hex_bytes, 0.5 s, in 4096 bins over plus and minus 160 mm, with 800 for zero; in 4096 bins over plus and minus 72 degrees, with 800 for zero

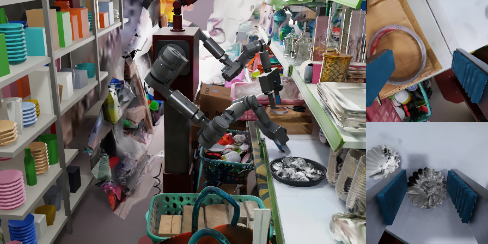R 449 759 1728, 54 81 22, 38 0 -92, 42. L 456 630 1990, 28 96 -7, -53 10 -84, 61. Base. Camera 792, 0 34 94, 100 0 0

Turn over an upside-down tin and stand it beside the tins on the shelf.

7EE8038198008008004688008008008008008002A8800800800
